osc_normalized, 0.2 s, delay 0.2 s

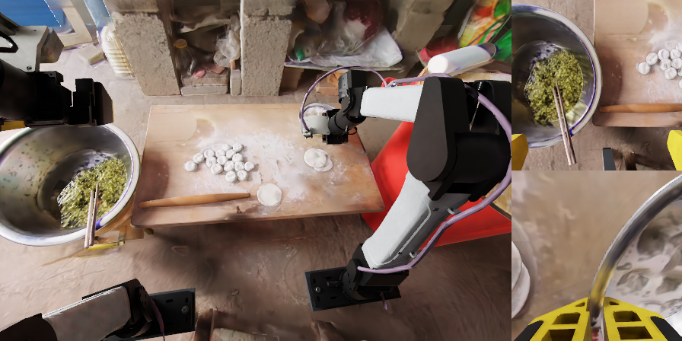R 421 -282 36, 38 -2 -93, 92 -7 38, 5. L 273 272 314, 44 -1 -90, 1 -100 1, 94. Camera -10 39 601, 49 -13 -86, -13 -99 7

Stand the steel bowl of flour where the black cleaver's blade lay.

[0.000, 0.000, 0.000, 0.000, 0.000, 0.000, 1.00, 0.000, 0.000, 0.000, 0.000, 0.000, 0.000, -1.00]
